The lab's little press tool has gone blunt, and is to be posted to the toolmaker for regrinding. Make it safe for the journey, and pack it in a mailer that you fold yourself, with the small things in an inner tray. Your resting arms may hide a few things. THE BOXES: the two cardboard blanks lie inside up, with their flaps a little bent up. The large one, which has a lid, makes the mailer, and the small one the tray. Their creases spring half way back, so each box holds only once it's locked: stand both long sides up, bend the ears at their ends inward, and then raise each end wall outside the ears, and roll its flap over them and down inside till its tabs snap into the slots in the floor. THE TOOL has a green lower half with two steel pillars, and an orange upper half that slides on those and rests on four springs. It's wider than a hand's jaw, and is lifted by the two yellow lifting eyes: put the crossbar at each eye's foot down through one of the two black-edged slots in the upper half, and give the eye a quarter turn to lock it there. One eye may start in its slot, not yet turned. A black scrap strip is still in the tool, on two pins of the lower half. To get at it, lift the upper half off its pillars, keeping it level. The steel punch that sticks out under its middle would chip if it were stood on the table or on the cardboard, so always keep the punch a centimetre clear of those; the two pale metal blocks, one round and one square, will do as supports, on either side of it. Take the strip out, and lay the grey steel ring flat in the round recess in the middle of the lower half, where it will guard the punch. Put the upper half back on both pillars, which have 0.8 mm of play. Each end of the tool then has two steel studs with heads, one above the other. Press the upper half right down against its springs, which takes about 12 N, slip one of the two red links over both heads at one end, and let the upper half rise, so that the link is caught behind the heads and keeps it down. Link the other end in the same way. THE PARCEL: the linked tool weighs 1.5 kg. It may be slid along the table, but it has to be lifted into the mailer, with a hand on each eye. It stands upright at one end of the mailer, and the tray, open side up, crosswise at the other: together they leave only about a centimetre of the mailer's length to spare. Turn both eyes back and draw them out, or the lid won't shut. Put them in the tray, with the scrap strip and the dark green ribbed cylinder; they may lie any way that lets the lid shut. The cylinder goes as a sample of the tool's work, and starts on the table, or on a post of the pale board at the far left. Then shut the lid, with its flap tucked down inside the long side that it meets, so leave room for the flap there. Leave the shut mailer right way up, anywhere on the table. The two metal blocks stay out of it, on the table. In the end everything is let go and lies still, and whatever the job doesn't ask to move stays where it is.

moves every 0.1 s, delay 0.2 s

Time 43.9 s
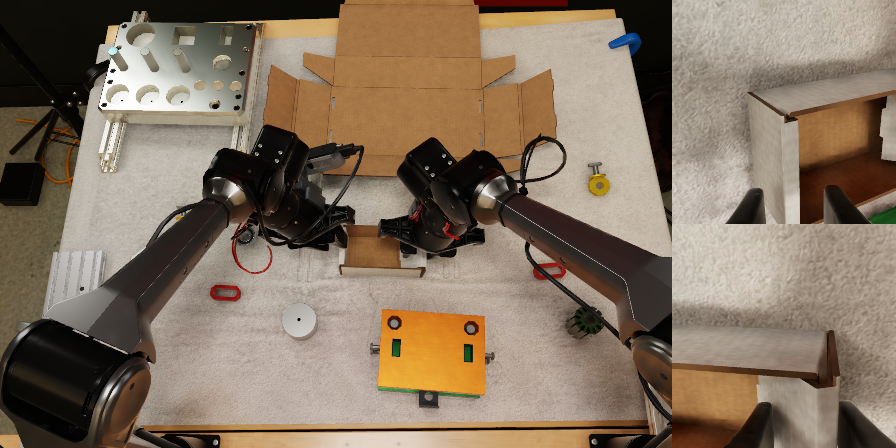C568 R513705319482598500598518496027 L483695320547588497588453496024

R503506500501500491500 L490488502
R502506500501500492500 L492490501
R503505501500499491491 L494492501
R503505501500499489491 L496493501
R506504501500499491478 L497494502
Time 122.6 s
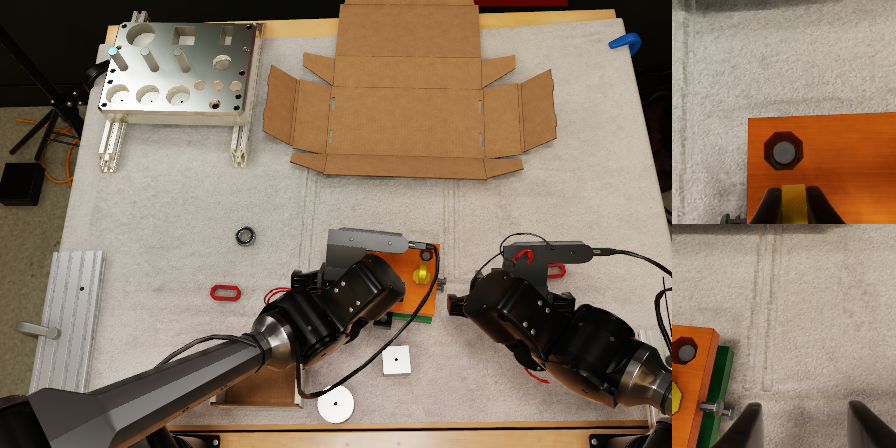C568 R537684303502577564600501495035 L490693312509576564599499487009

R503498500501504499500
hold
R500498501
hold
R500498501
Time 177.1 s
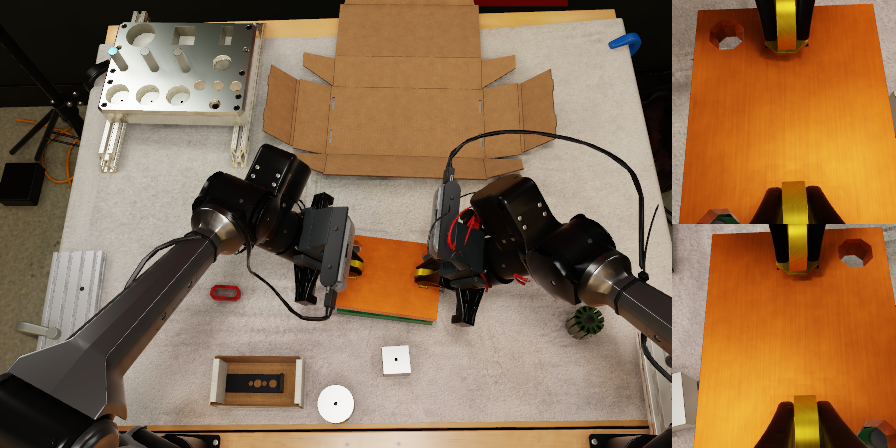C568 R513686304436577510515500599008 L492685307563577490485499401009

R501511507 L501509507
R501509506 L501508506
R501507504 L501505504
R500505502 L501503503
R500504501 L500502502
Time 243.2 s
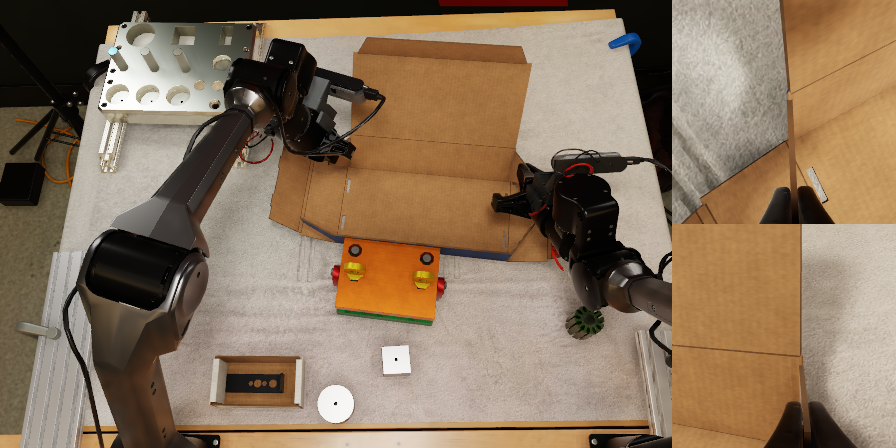C568 R553695348485550585599513510002 L483697357536593509582473449002

R499501498 L498504497
L499504498
L499504498
L499504498
L499504498
L499504498
R500501500500501500521 L499503498
R500501500500501500521 L499503498
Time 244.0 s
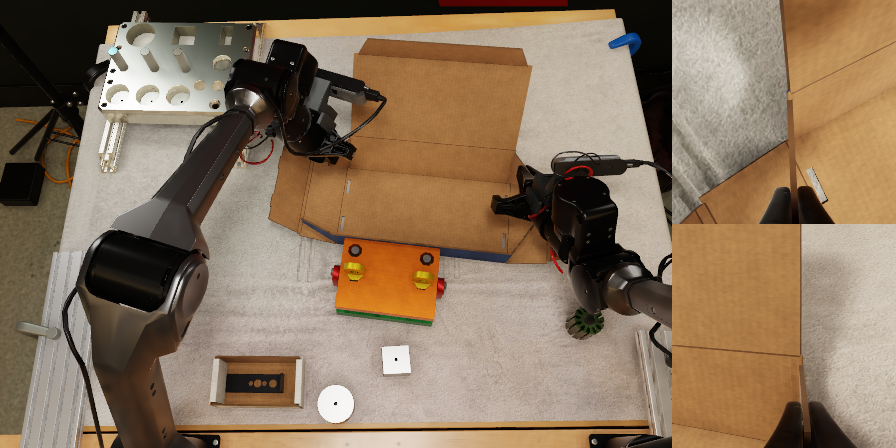C568 R553695348486550585599513509002 L483697356536593509582474449002

R500499502500501501514 L499503498
R502493507502502503500 L499503499
R502491508503503503500 L499503499
R501492508503502503500 L499503499
R501492507503502502500 L499503499
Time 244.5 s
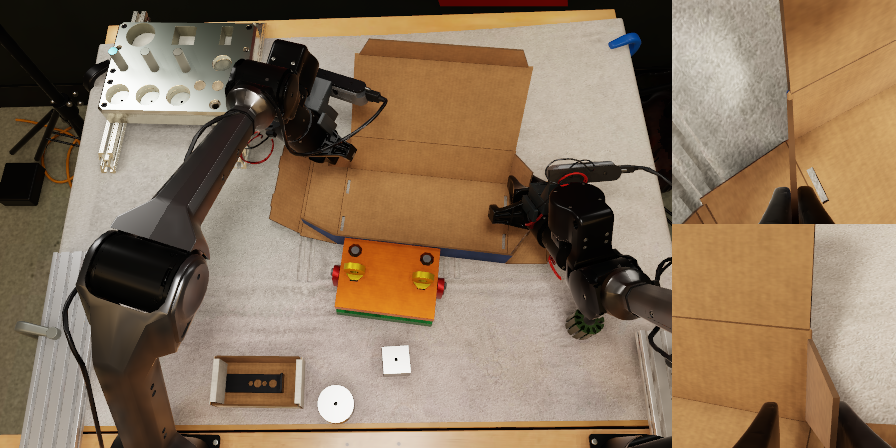C568 R552698345485553583599511511022 L483697356535593509582474448002

R505485494500501502500 L499503499
R510479480498501502500 L499503499
R510481475496501502500 L499503499
R514487474489501503500 L499503495507498500499
R518490476482501505500 L499504492514495500499
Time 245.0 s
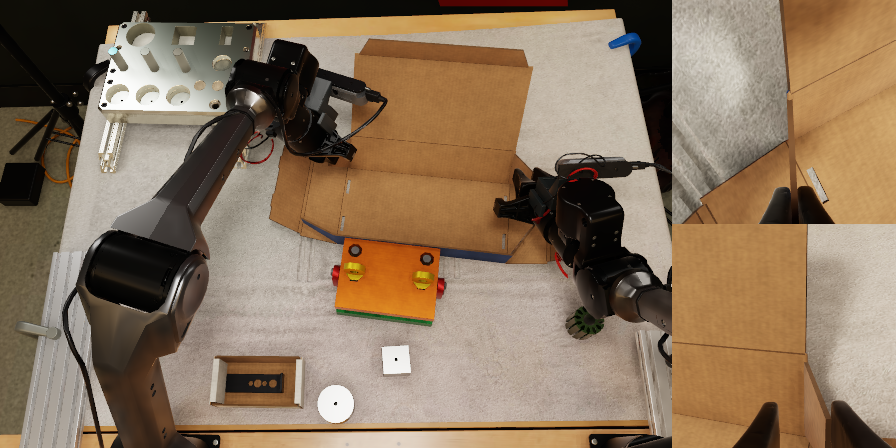C568 R554691344485551585599514509022 L483697356535593509582474448002

R523490477478501506478 L500505490520493500499
R525488480477501507478 L501505490522492500499
R526492480477501507491 L501506491522492499499
R527496479477501507500 L500507491522491498499
R526499479478500507500 L500507492521492498499
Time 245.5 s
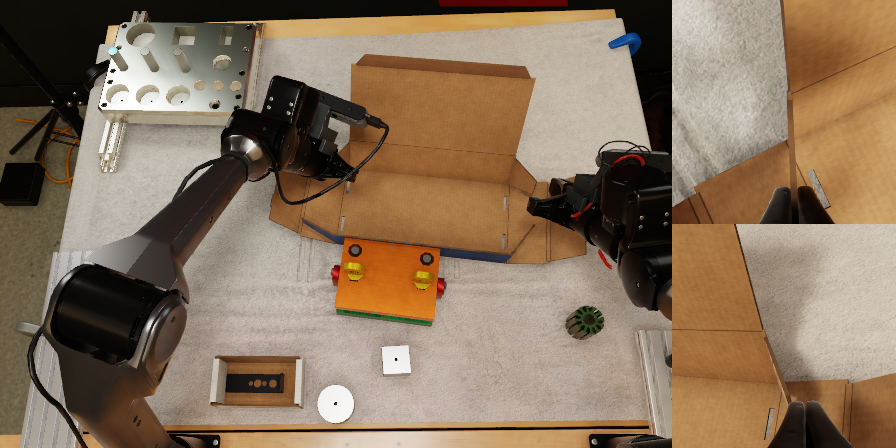C568 R562686337483568571597523502000 L483698353534588533585486449002

R523500481481500506500 L500506494519493498499
R519501484484499505500 L500506496515494498499
R511503489489499503500 L500504498509496498499
R508504490491499503500 L500502500505497499499
R507503491492499502500
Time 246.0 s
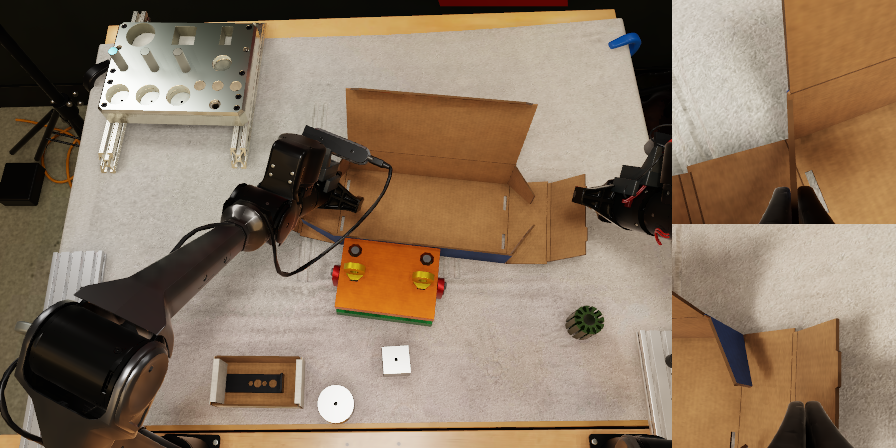C568 R572684331478582553595530492000 L483700350532575558589497454002

R508503491492499502500
R508502492492499502500
R507502492492499503500
R507502492493499503500
R507502492493499503500
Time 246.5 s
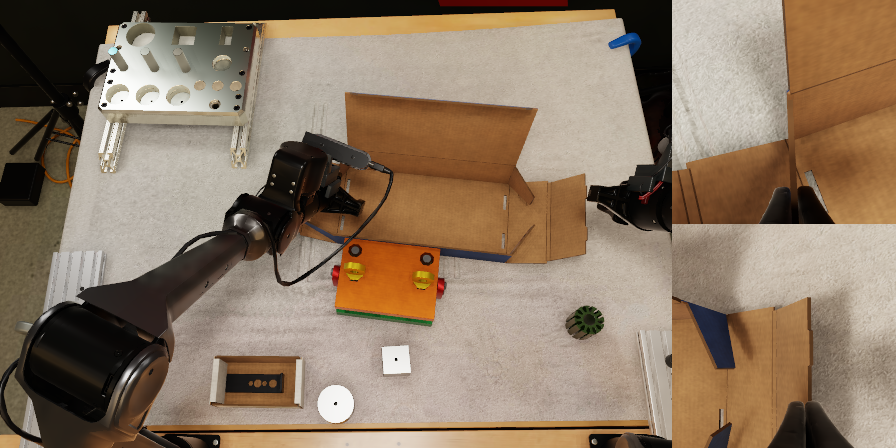C568 R576684329476587544594532488000 L483700350531573560590498456002

R504502494495499502500
R501502495497499501500
R499502496
R499502497
R499502497
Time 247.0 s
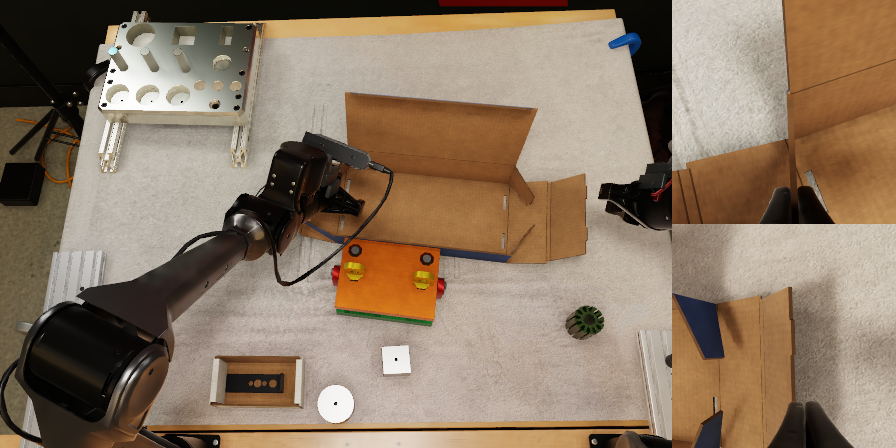C568 R578684328474588540593533486000 L483700350531573560590498456002

R499502496
R499502497
R499501497
R500501498
hold
hold
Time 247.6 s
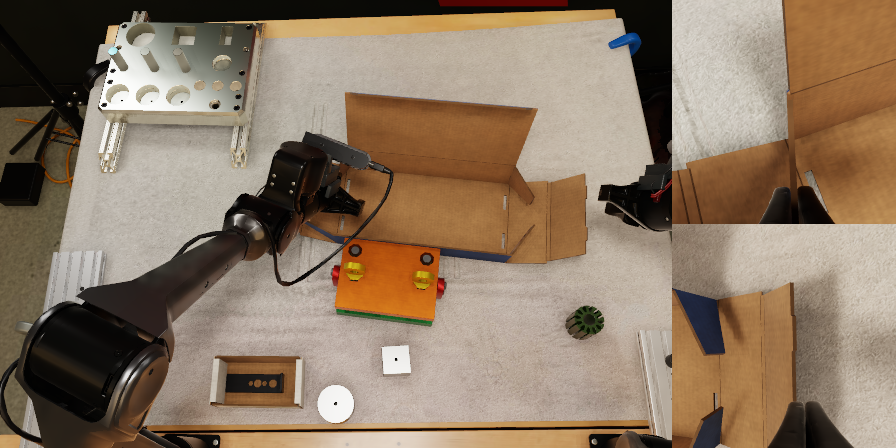C568 R577684327474588539593534487000 L483700350531573560590498456002

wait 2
R504515500
R508530500
R508530500
R503534502
R499535504
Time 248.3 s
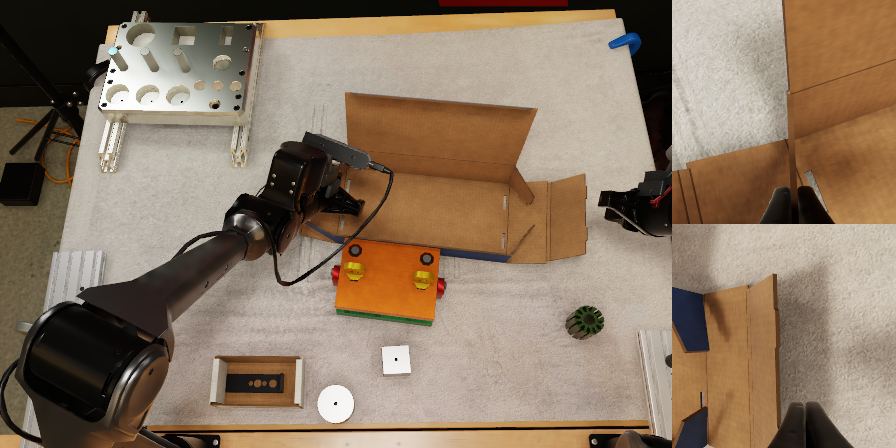C568 R579689326473589538593534486000 L483700350531573560590498456002

R498530504
R495533504
R493536505
R494531505
R492518504
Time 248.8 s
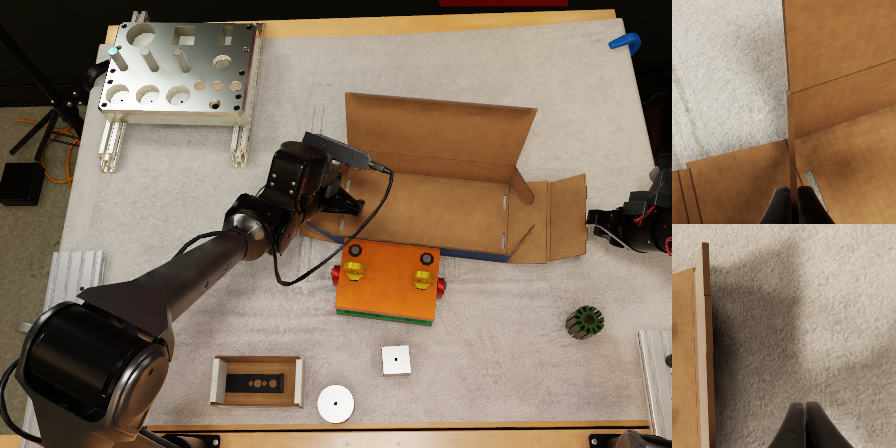C568 R579705326473589538593534486000 L483700350531573560590498456002

R490506505
R482494506
R477486505
R476481505
R477478506
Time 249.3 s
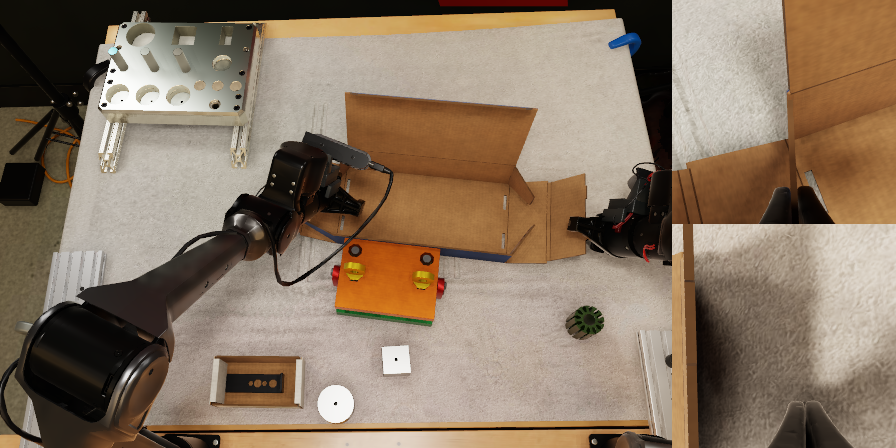C568 R574709327472588538593535488000 L483700350531573560590498456002

R476479507
R475480507
R473483507501501499520
R471486507501501499520
R478490507502501501536
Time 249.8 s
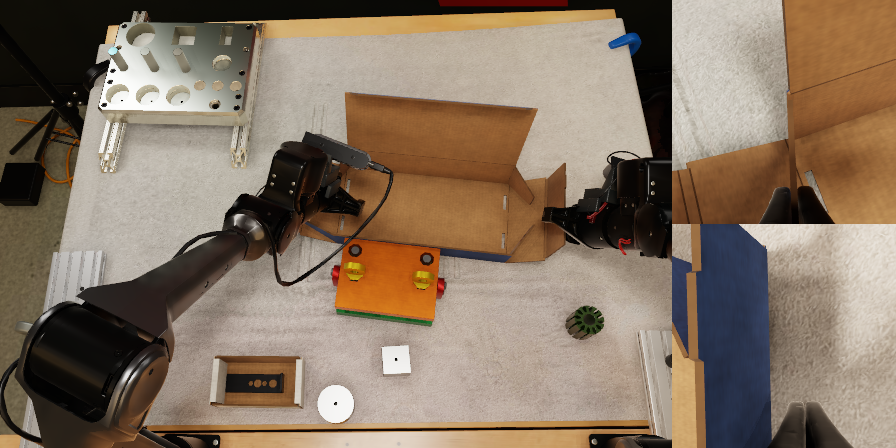C568 R564702328472589537593535487003 L483700350531573560590498456002

R483493506503501504524
R487488505503500508512
R488482505504500511500 L501501499
R487477505504499513500
R486473505505500514500
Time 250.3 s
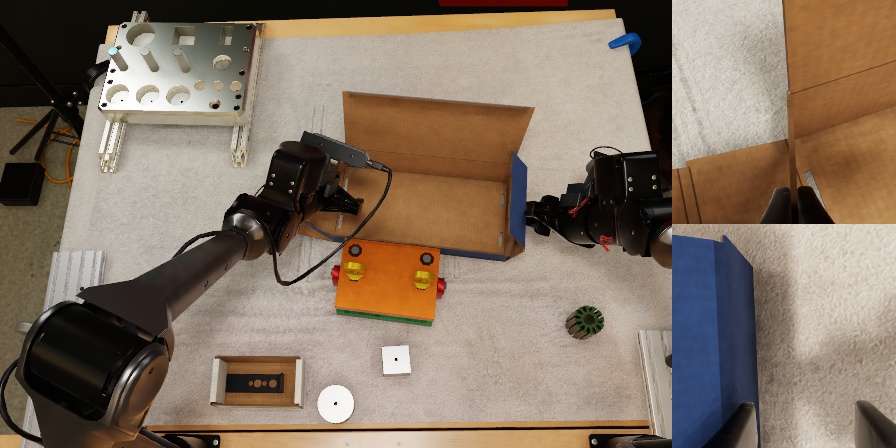C568 R558700329469588537591538486041 L482700350530573561590499457002

R482476506504500510500
R479479507503500506500
R478489507503500503500
R476497506
R479505506
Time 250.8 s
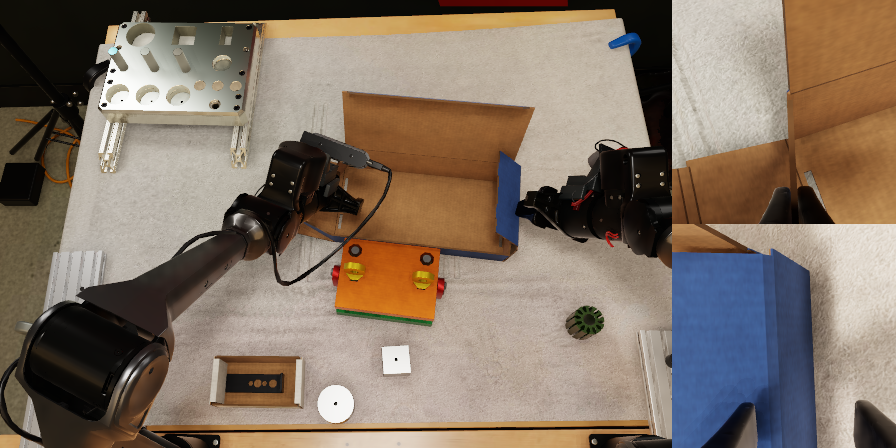C568 R553695330460583539586549486042 L482700350530573561590499457002

R482513506
R488514504501501497500
R492513502500501495500
R496516500498501487495
R498520499497501480495
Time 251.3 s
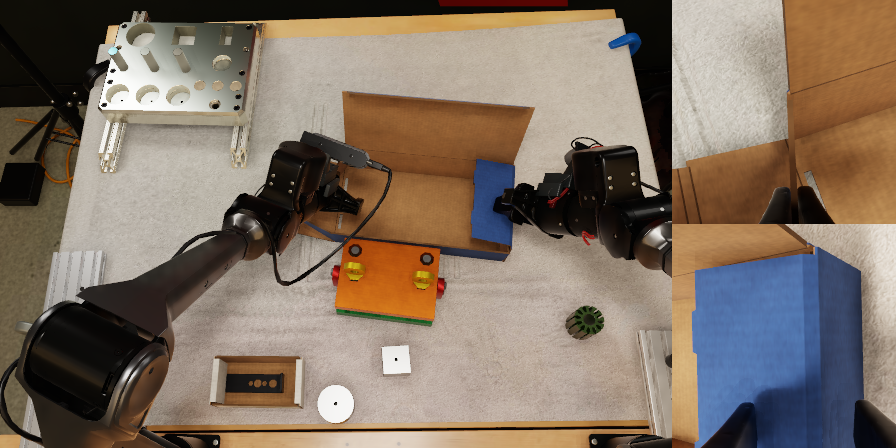C568 R546696332458581541586551488042 L482700350530573561590499457002

R499517499497501483500
R502515498497502485494
R502512498497501486495
R503512499497501485500
R502512499497501484500
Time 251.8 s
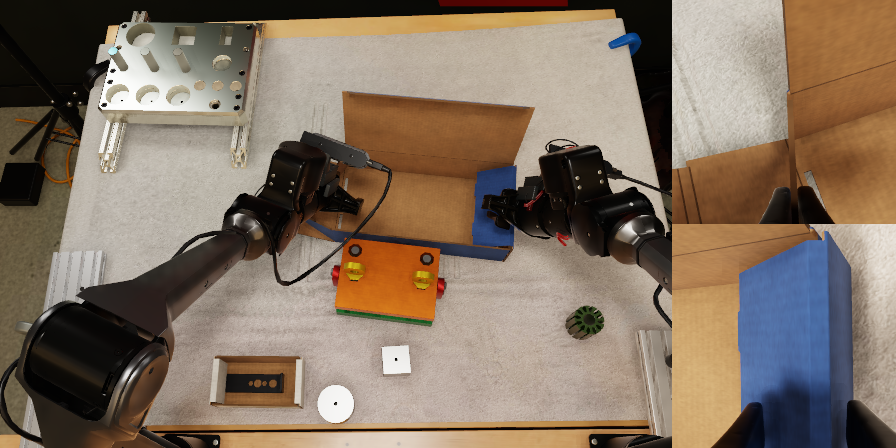C568 R545700332473588539593535488034 L482700350530573561590499457002

R503511498496502480494
R504509498496502476494
R505507498497502479493
R505506498498502483500
R506504498498502490492
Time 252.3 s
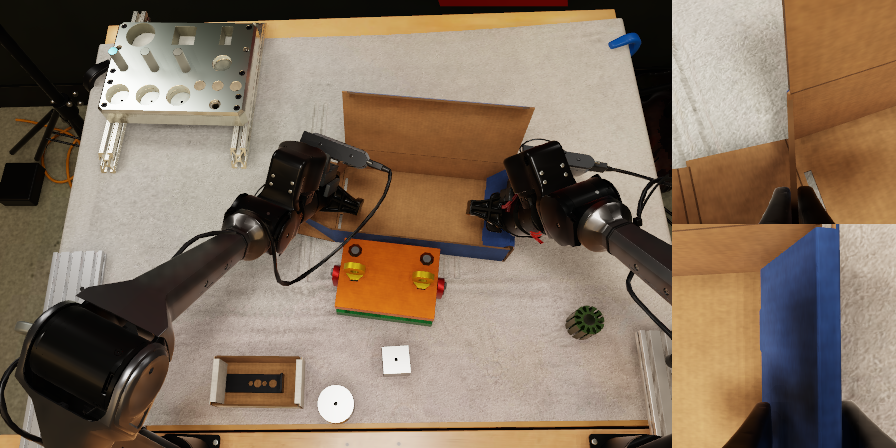C568 R546704332496593535599509488026 L482700350530573561590499457002

R506502498499501494494
R507501497499501496478
R509500497500501497480
R505500498500500498492
R503500498500499499493
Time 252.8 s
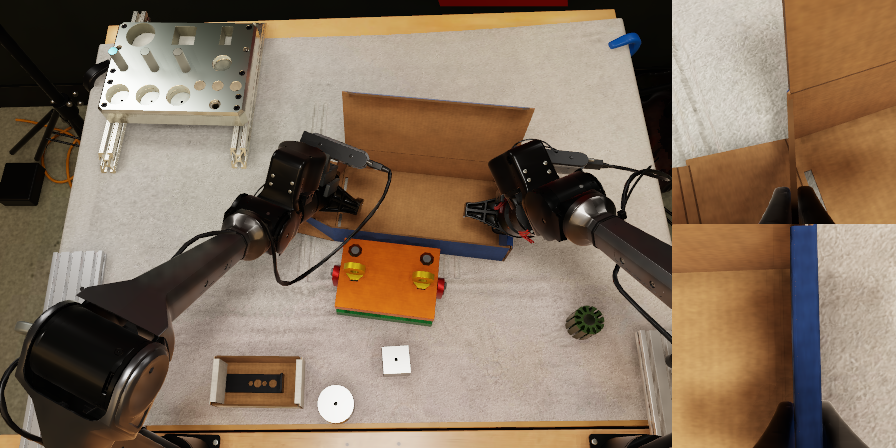C568 R548704332504594534599501486008 L482700350530573561590499457002

R503500498500499499493
R503500498500499499493
R503501498
R503500498
R502500498
R502500498
R501500498
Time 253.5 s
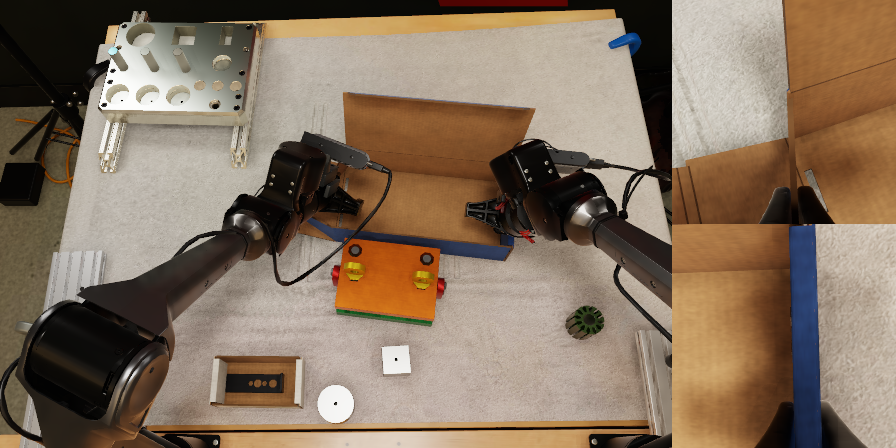C568 R548704332504594534599501486008 L483700350531573561590499456002

R501500498
hold
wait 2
R499500502 L498499500499499500519
R498499504 L498499501499499500519
R498499504 L499482501500499499513
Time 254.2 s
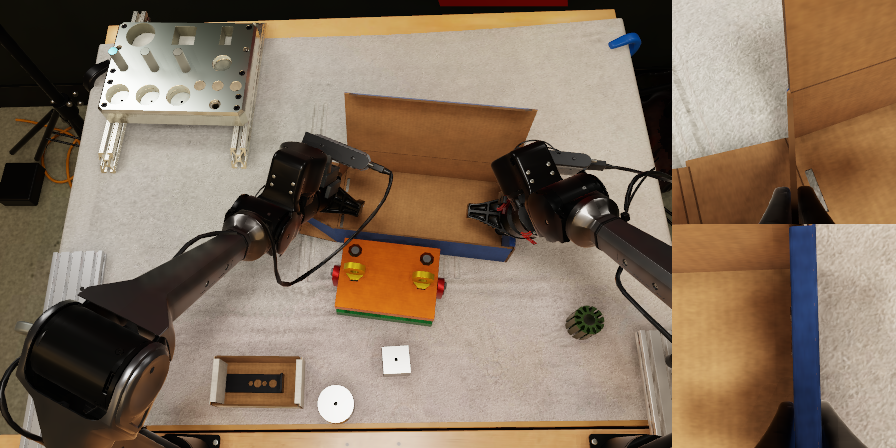C568 R548704332504594534599500486008 L483701350531574560590499455005

R498499504 L503455508504498497500
R498499504 L505448512506499496500
R498499504500503501493 L499445509504498495500
R498499504500503501493 L493448503500497495500
R498499504501503501493 L486458494492495494500
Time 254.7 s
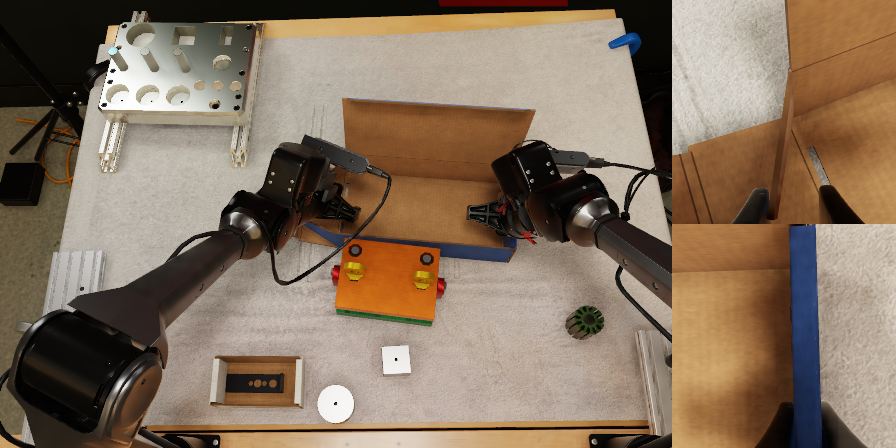C568 R548704331505594534599499489008 L481700346528579555589499455020

R498500503 L483467491487494493500
R496498509 L481475488484493492480
R494497515 L481479487483493492480
R488497515 L481479486483493492493
R482497511 L482479487483493492500
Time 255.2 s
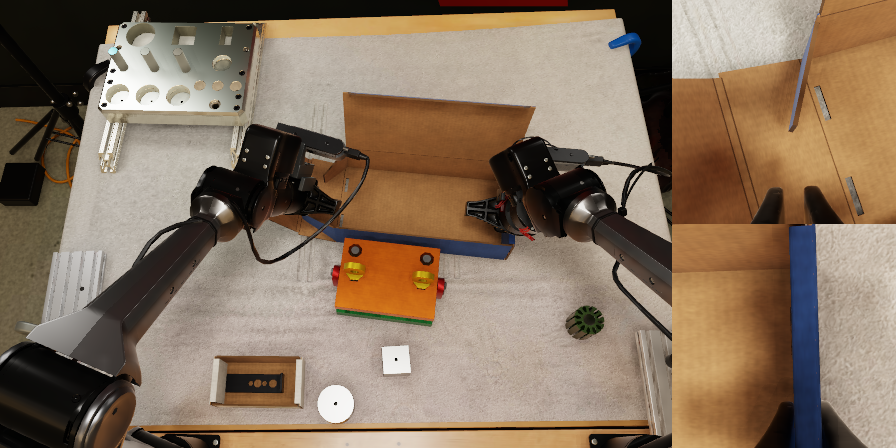C568 R548704333505594533599500487008 L473694339527588539592488463004

R479498507 L483479489485493492500
R480498504 L486479492488494493500
R483498503 L489482495490495494500
R490498502 L495484500495497495500
R492499502 L496485502497497496500
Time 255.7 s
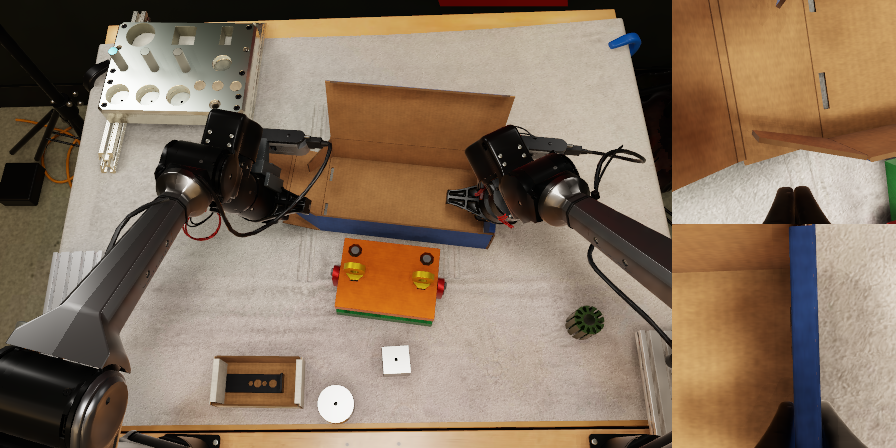C568 R541704337505594534599500486008 L464692331530594516594474477000

R493499502 L497486504498497496500
R492500502 L497486504499497496500
R492500501 L497486505499497496500
R493500501 L496486505499498496500
R493501501 L496486505499498496500
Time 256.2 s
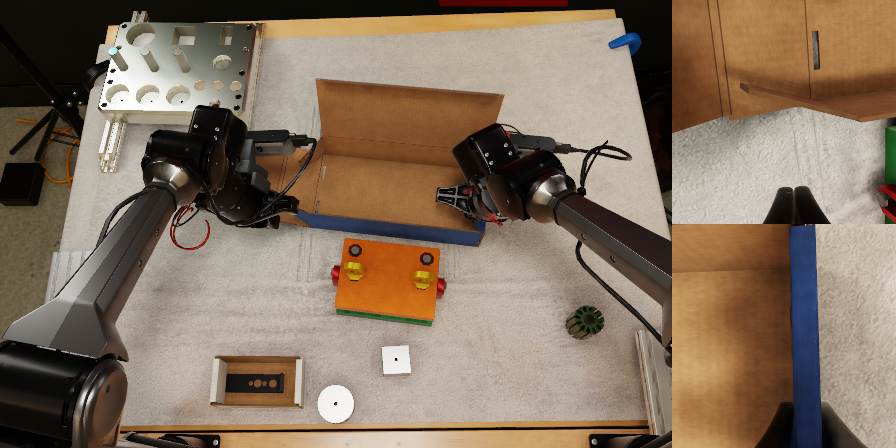C568 R538704338505594534599500485008 L461692327532595506594469484000

R493501500 L497486505500498497500
R495501499 L500486508502499497500
R497501499 L502487510504499497500
R498501499 L503487511505500497500
R498501499 L504487511505500498500
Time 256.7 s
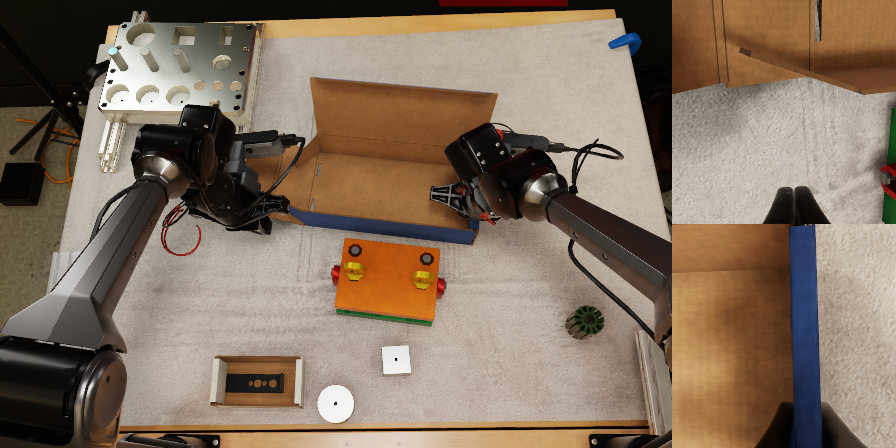C568 R536704339506594534599500485008 L459691325533594499594467488000

R498500499 L503487511505500498500
R499500498 L503489509504499498500
R499501499 L502492506503499499500
R499500499 L501495503
L500496503
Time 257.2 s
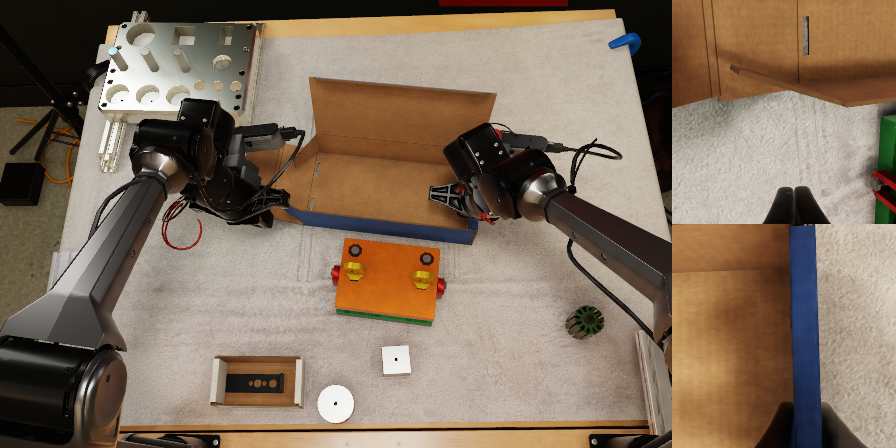C568 R536704339506594534599500485008 L460690327534594501593466487000

L500497502
L500498502
hold
hold
hold
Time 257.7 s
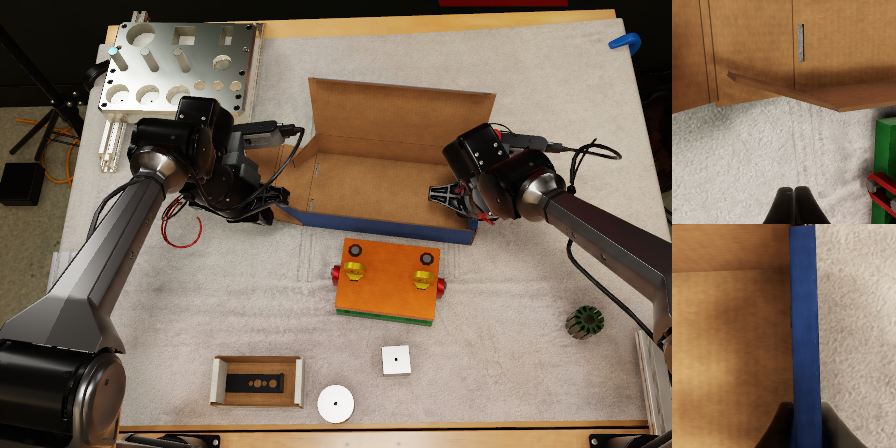C568 R536704339506594534599500485008 L460688327535594503593466487000

hold
L501514506
L503528511
L503529510
L504533513
L504534517498501500500
L513526526
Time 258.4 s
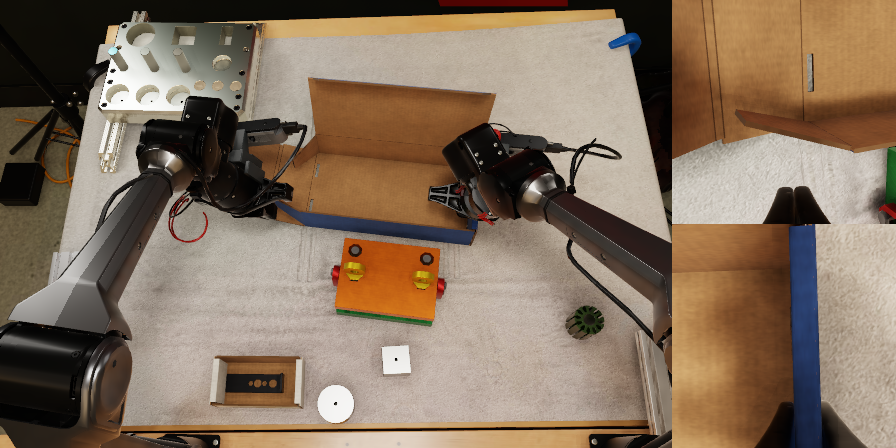C568 R536704339506594534599500485008 L460694332535593505593466487000

L521515531
L520506525
L508486514500500500500
L494471504500500500500
L479470504502499500500
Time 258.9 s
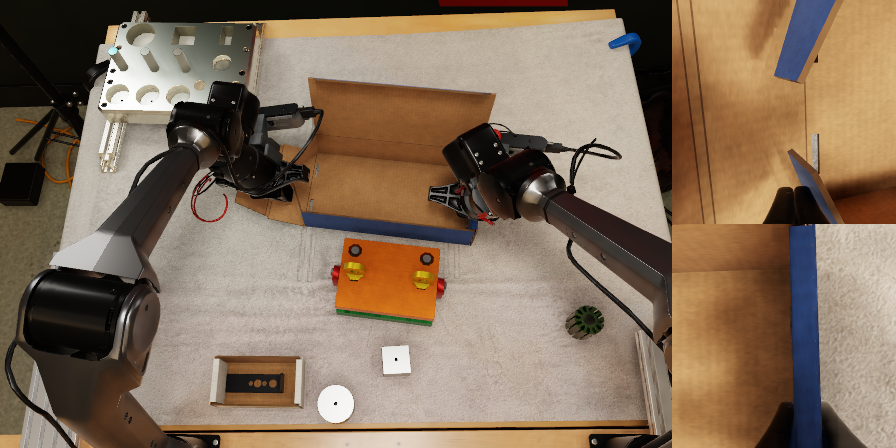C568 R536704339506594534599500485008 L465700342536593506593465487000

L468473507505498500500
L470483507505498500500
L468490508505499499500
L466492510506499499500
L471493509506500499500
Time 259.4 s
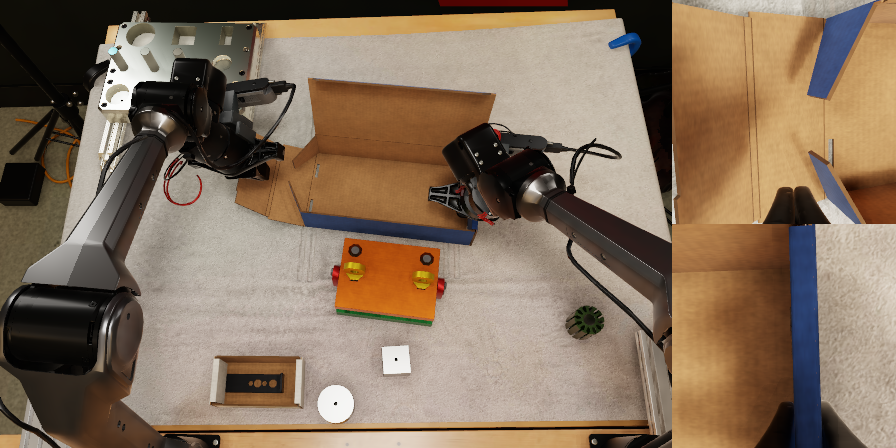C568 R536704339506594534599499485008 L456690347535593513593466488000

L470502512507499499500
L469510515508499498500
L476513513507500498500
L486528507505500499500
L494542503504499499500
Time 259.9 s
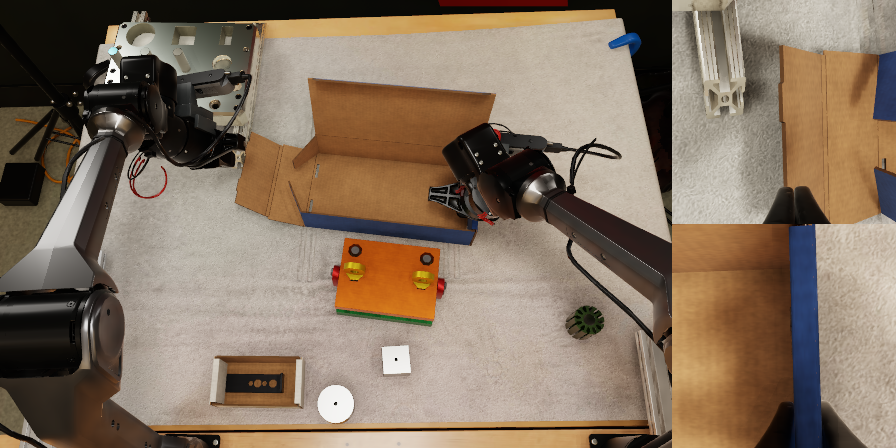C568 R536704339506594534599499486008 L443688352536590523593466487000

L500541500
L504544498
L507545497
L507540497
L511528495
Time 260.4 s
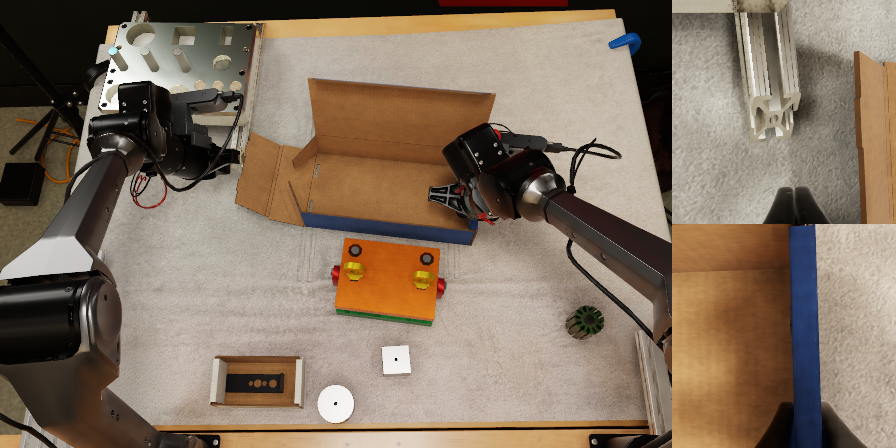C568 R536704339506594534599499486008 L440702354536588530593467487000

L514516494
L521501493
L526493492
L528487491
L528485491
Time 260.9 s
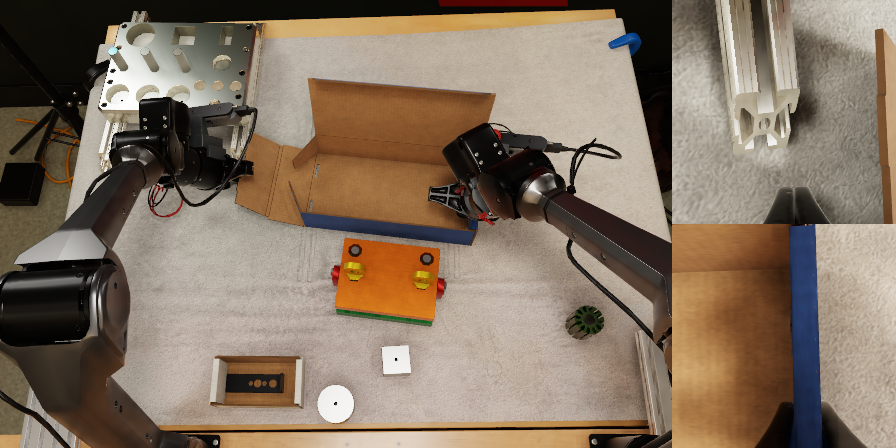C568 R536704339506594534599499486008 L446706354537588530593466486000

L529487489
L531489488
L532493488498500500520
L533496489498500500520
L526501490497501498536
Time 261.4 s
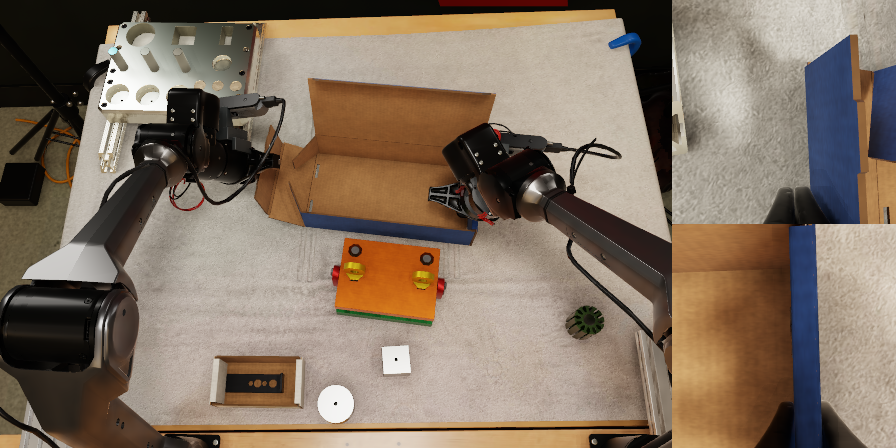C568 R536704339506594534599499486008 L456699353537588531593466486003

L521506490497502496524
L517503490496503492512
L515497490495503489500
L515493489495503487500
L514489490495502487500
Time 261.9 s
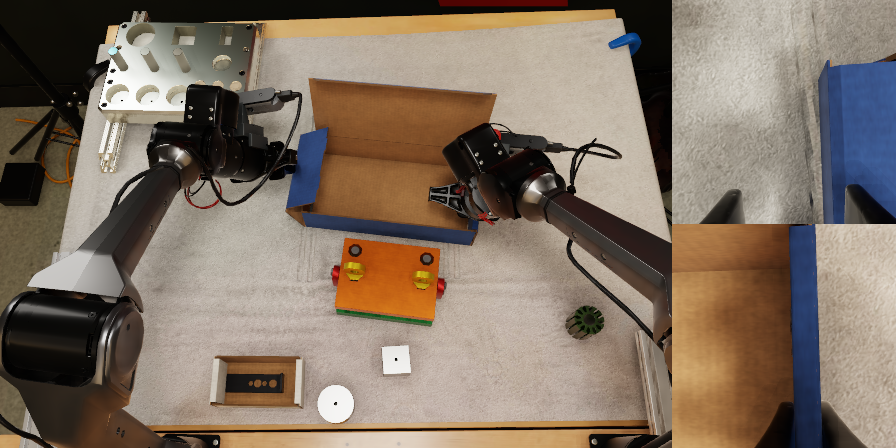C568 R536704339506594534599499485008 L463696352542585531591460487042

L516489491496501491500
L518491492497501495500
L521498493
L524505493
L522513494
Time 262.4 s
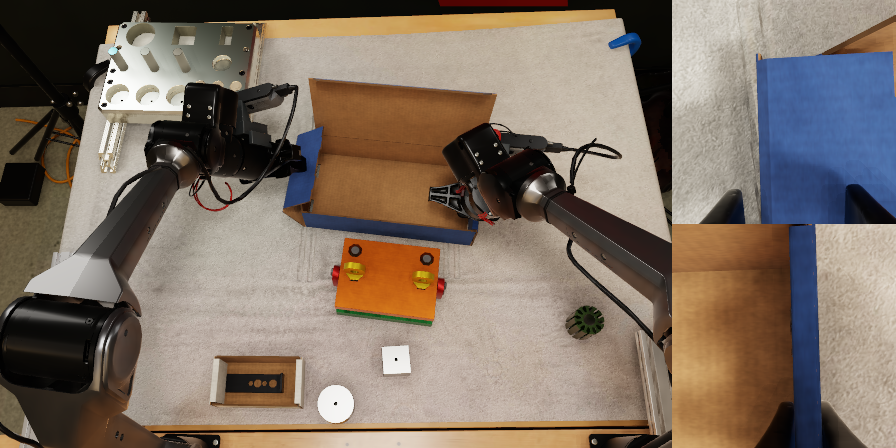C568 R536704339506594534599499485008 L468692350551581528586450488042

L518519494
L512522494498500503500
L510524491497501505500
L508529489497501513495
L506535488497501520495
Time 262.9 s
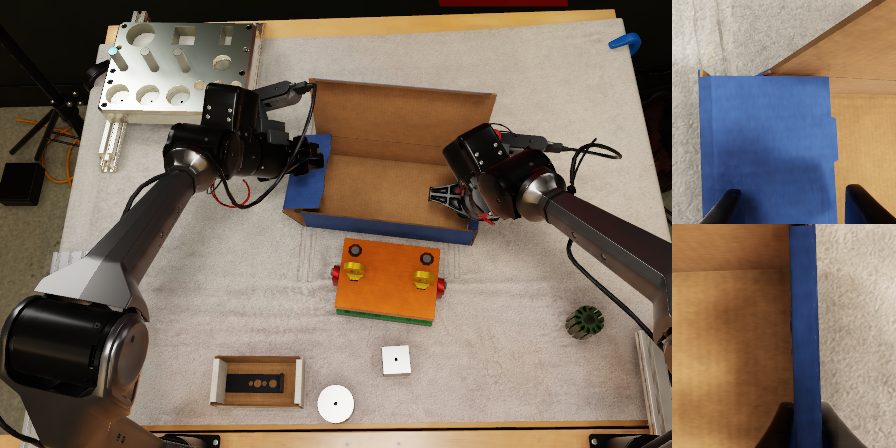C568 R536704339506594534599499485008 L474691351552580531586450487042

L505536488497501521493
L503537486496501519495
L501538485494500518500
L500539485493501518500
L498539484493500521495
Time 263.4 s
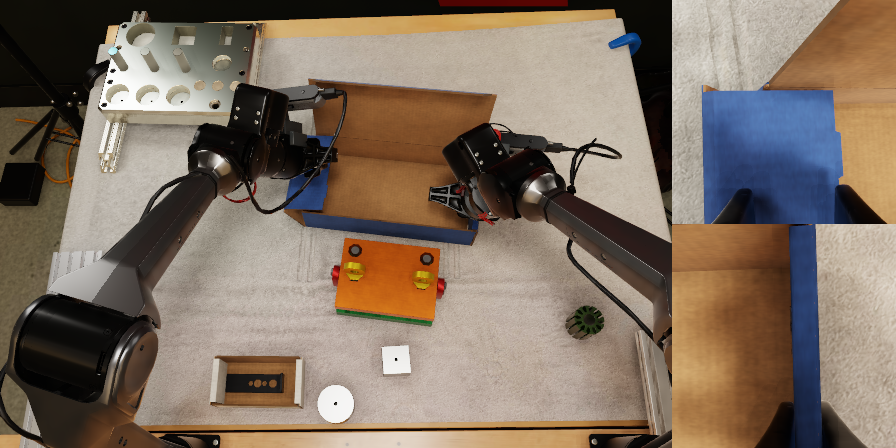C568 R536704339506594534599499485008 L475693353533586538594470485033

L497540484493500525495
L496539483493500522494
L496537483492501518500
L494536482491501512492
L494534482490502508493
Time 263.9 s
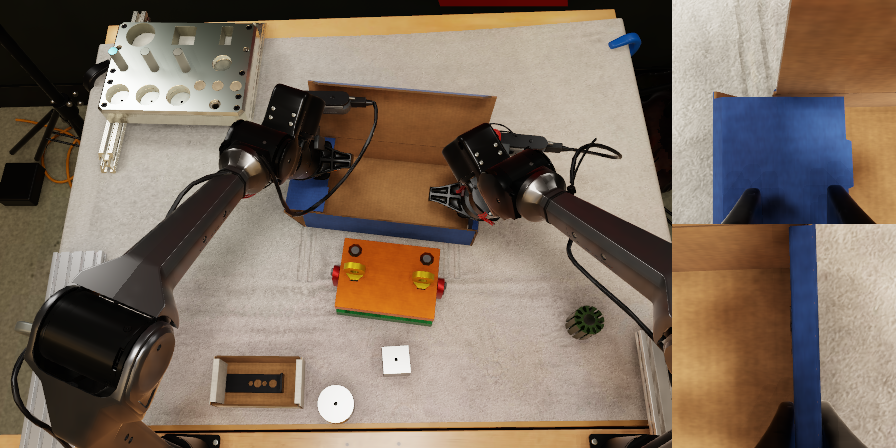C568 R536704339506594534599499485008 L475694353512590542599492487026

L490534483490501506478
L487533483490501506481
L487533483490501506494
L488534482490501506500
L488534482490501506500
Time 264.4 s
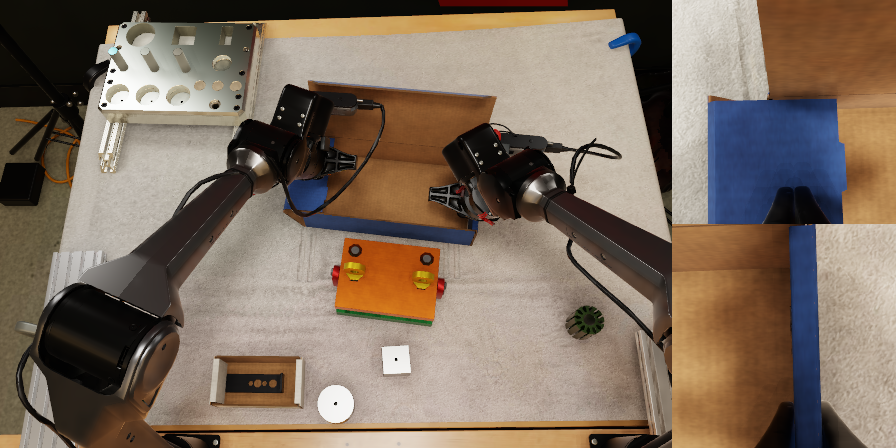C568 R536704338506594534599499485008 L476694354510590543599496486000

L488533482490500506500
L488534482490500506500
L488534482490500506500
L488533482490500506500
L488534482490500506500
L485533482489500501500
L481532483488501496500
L477532483488501492500
L474531484488501491500
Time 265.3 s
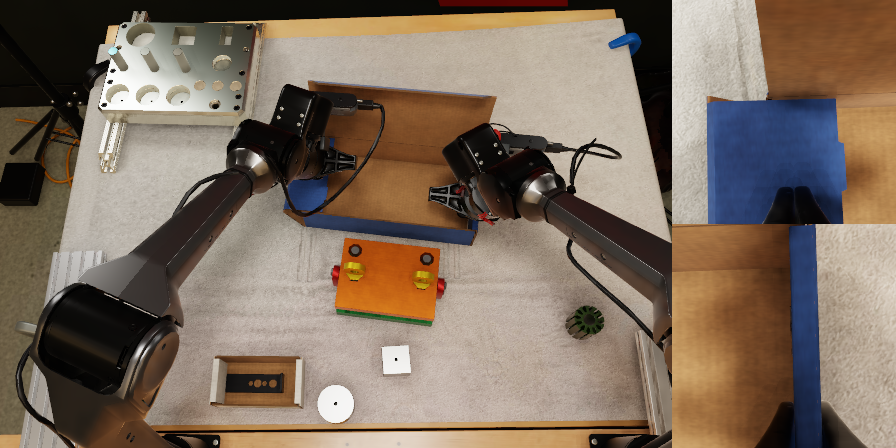C568 R536704338506594534599499485008 L476694354512590542599494485000

L473528484488501490540
L473524484487501488540
L474520483487501487531
L477517483488501486512
L489509484490502487500
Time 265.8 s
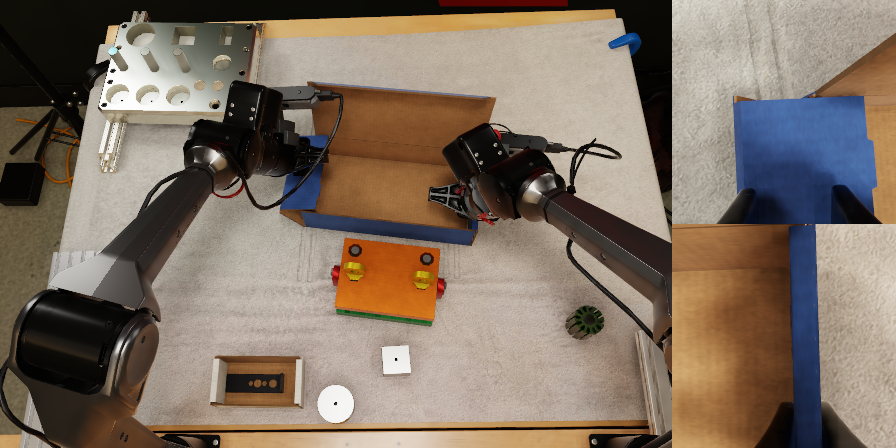C568 R536704338506594534599499485008 L469695354530588537595474485035

L498500487492503488500
L506494489494503488500
L510489491495503488500
L515488493497502491500
L518489494498501495500
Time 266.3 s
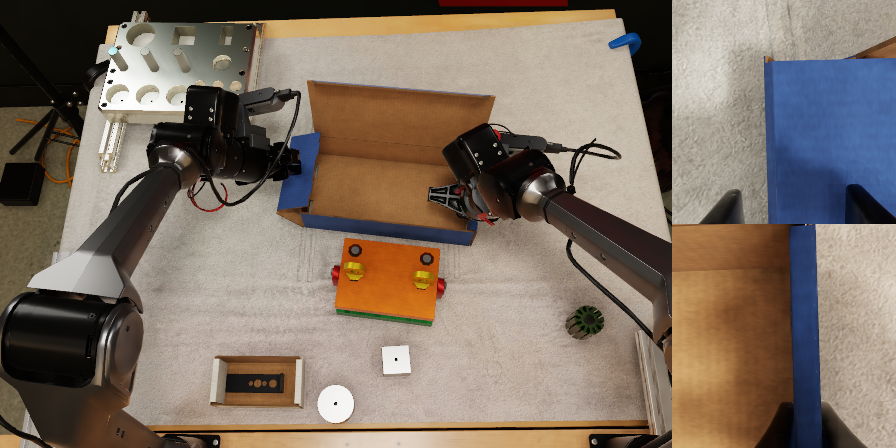C568 R536704338505594534599500486008 L465695350548583528588454488042

L521497494
L523504494
L521513494
L517520495
L513522493498501503500
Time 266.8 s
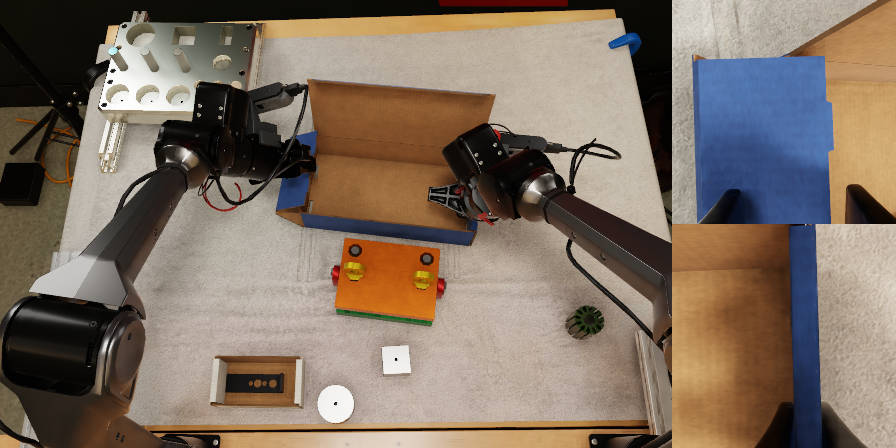C568 R536704338505594534599500486008 L471692350552581528585449488042

L510524491497501505500
L506530490497500513495
L504536489497500520495
L502537489497500522492
L500536489496500520495
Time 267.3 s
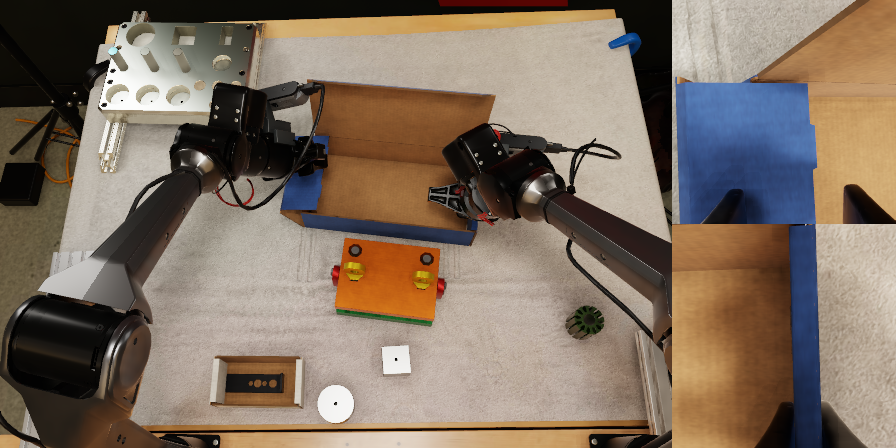C568 R536704338505594534599500486008 L475692351548581533588454486039

L498537488495500518500
L497538486494500518500
L495539485494500522495
L494539485494500526495
L493539484493500523494
